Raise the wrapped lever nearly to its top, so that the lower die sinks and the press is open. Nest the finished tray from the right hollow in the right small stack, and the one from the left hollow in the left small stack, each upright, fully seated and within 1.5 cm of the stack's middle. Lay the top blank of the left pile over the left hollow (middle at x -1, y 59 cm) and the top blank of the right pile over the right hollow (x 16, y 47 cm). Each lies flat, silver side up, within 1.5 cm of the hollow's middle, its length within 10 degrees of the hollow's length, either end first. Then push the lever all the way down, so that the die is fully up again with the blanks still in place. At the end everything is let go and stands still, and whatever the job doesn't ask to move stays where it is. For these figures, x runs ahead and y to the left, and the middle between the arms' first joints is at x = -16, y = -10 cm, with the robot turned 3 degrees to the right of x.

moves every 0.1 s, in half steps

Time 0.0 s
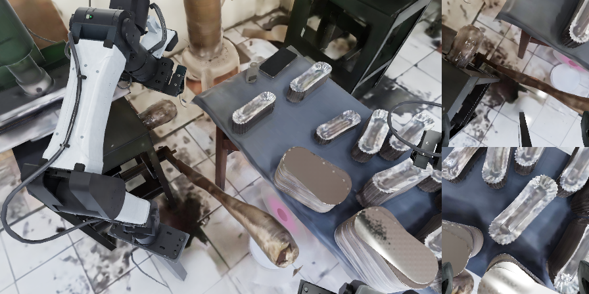C558 R607619317518588544593500462098 L467620373518589542592500461098

L515542490492486490500
L532586482483470478500
L543618473476458470500
L547614478479448465500
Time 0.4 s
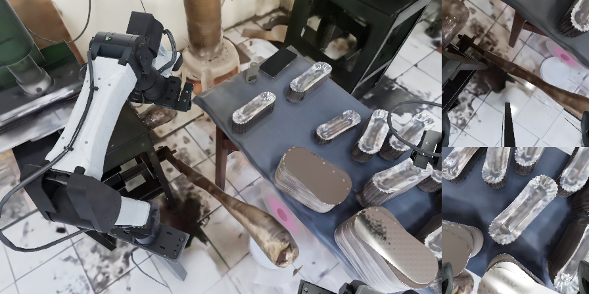C558 R607619317518588544593500462098 L471636369519592534596490472098

L550604486482444462500
L552600489483440459500
L554600491482440458500
L554600491482440458500
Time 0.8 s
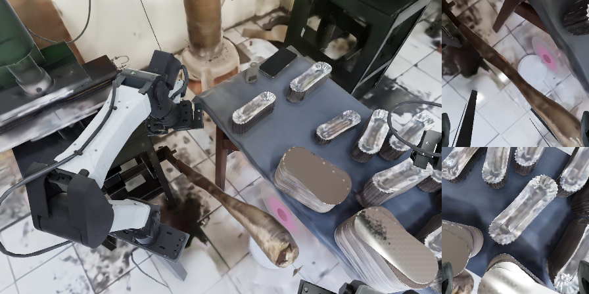C558 R607619317518588544593500462098 L478656364525593527597474500098

L556602490482440458500
L557602492480440456500
L558604489480440456500
L560604489481442456500
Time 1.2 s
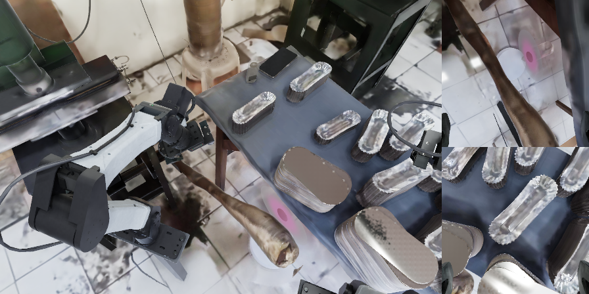C558 R607619317518588544593500462098 L485675359533591523587461530098

L562612483481444460500
L561616480481446460500
L556608479486450462500
L554598480489454466500
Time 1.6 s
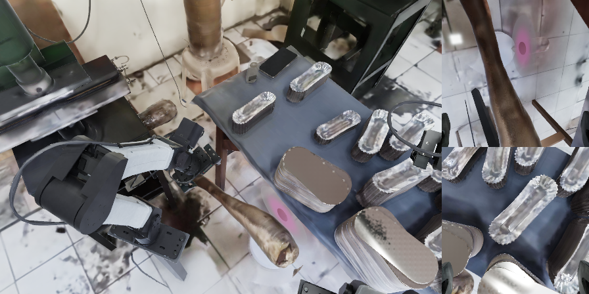C558 R607619317518588544593500462098 L491698350540590519572457554098

L552584485495460468500
L552576489497462469500
L545564494502466471495
L544554499505470473495
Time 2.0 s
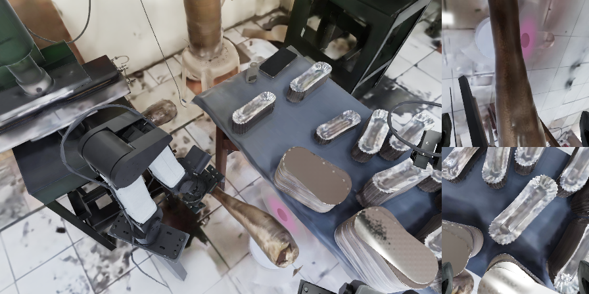C558 R607619317518588544593500462098 L495713343544588517562457566096

L547546506507472474500
L548546510508474476500
L554546519509478478500
L556548524509480479500
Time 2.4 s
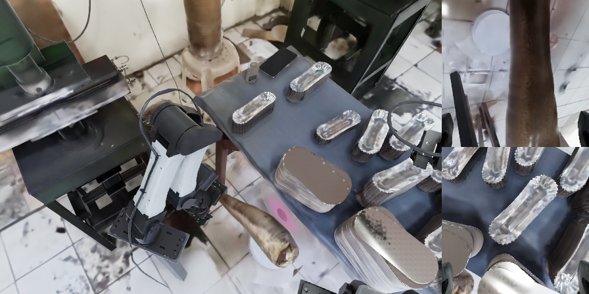C558 R607619317518588544593500462098 L500727338546587518553457573093

L559538538512482481500
L553532540511486483500
L540532534508490488500
L532540524504492494500
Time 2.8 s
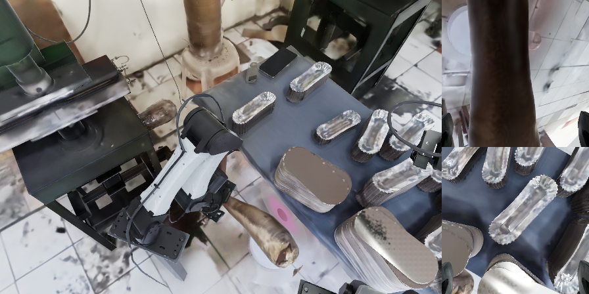C558 R607619317518588544593500462098 L510734345553581525546448572093

L525546516
L522548513
L509534507
L496522500498496505500
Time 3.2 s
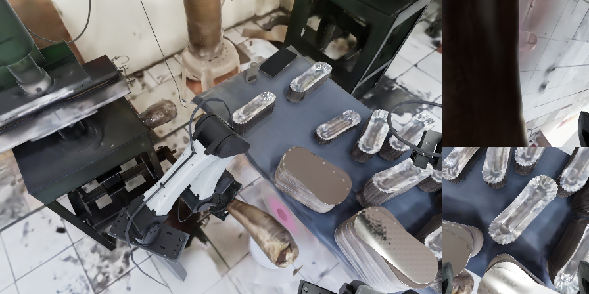C558 R607619317518588544593500462098 L515739348554580526544446572093

L487512494496496506500
L486510492496498506500
L486510492496498506500
L486512492496498506500
L486510492496498506500
L486510492496498506500
L484512491496498506500
L484512491496498506500
L484512491496498506500
L484512491496498506500
L486512490496498506500
L486510490496498506500
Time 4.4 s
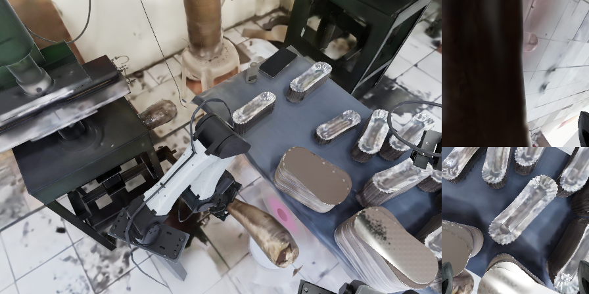C558 R607619317518588544593500462098 L515740347554580526544447572093

L489508493
L489506493
L489506493
L489506493
L489506493
L489506493
L490506495
L492504495
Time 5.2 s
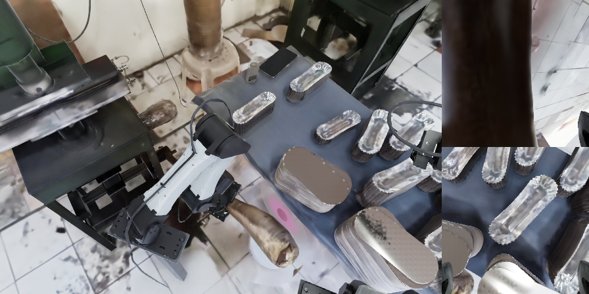C558 R607619317518588544593500462098 L514740347552581526544448573093

L494502496
L495502498
L497502497
L497500497
L497500499500500500478
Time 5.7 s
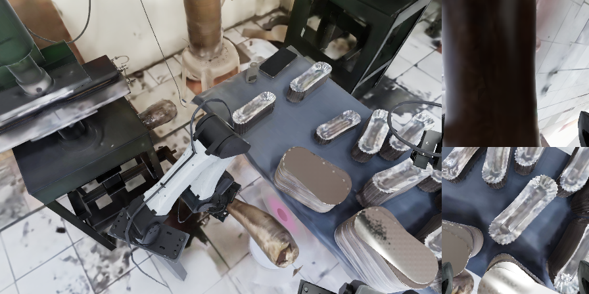C558 R607619317518588544593500462098 L514741347552581526544448573088

L497500497500500500478
L497500499500500500489
hold
hold
hold
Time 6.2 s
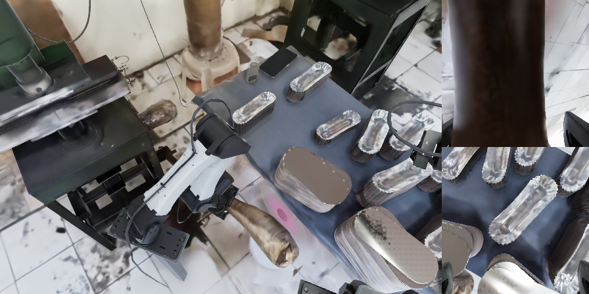C558 R607619317518588544593500462098 L513741346551582525545449574072

L503498501502500499483
L503498501502500499483
L505494507503500497490
L508492510505500496495
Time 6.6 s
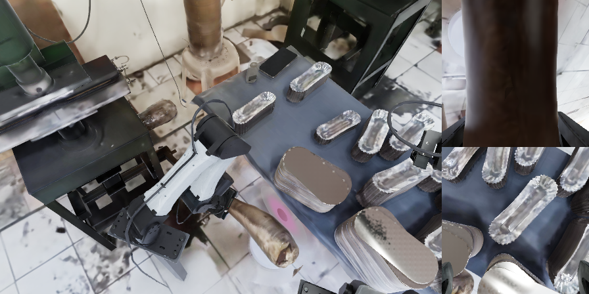C558 R607619317518588544593500462098 L513742345550583524546451574059

L508492510505500496495
L509492507502500495495
L509492507502500495490
L509492507
L509492507
L509492507
L509492507
L506482511502500493490
L504472516499500492490
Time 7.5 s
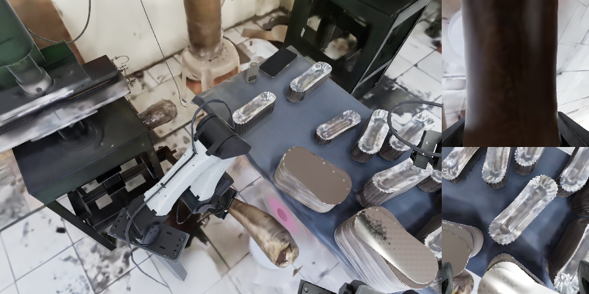C558 R607619317518588544593500462098 L513742345550583524546451574059

L498458522497498491490
L493446528496498489490
L489432534493498488490
L487426535493498486490
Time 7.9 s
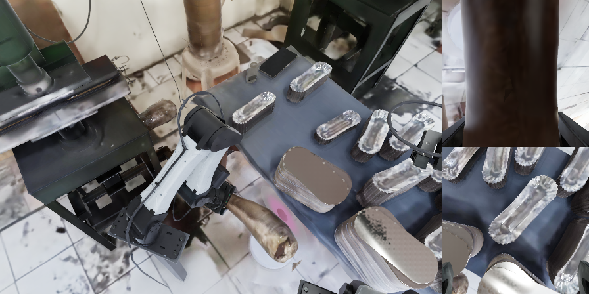C558 R607619317518588544593500462098 L511736347553582520545453576059

L483418540492496484490
L481414546490496485490
L478410551489496483490
L475406554489494481490
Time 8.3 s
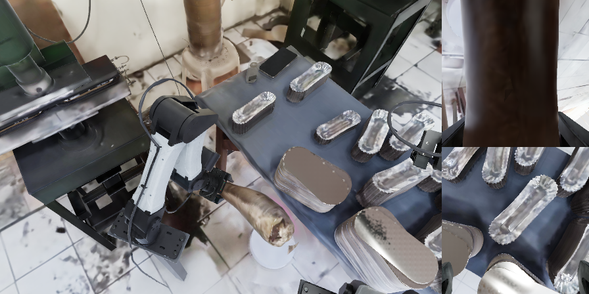C558 R607619317518588544593500462098 L508727352557581514543456579059

R464506528515484494493 L473406559489494481490
R425514557528468490493 L470404562489494481490
R394514576544456486489 L465406562487494481490
R388496584556456486493 L462406565485494482490
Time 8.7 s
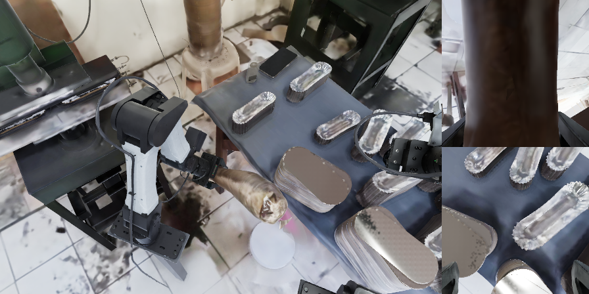C558 R594626322512584553598499480088 L503714359564577507538460584059

R387484582564458489489 L460406570485494482490
R382480578568458494493 L457406575484492480490
R376480563568456500489 L454408579485492482490
R371478550568456505492 L453408581485490482490
